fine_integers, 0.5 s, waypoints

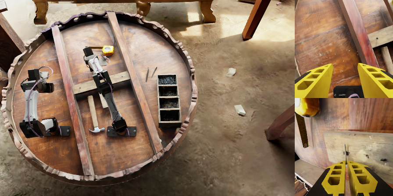R 494 2 75, 42 14 -90, -85 -28 -44, 4. L 224 249 221, 45 0 -89, -1 -100 0, 49. Camera -576 -398 1670, 45 0 -89, 0 -100 0
49360,163,7471,-22282,16076,-3669,364,22354,24941,22067,30554,-132,7293,4943

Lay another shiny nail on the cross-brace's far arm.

49398,168,7568,-22273,16071,-3679,1864,22365,24952,22075,30557,-150,7271,4964
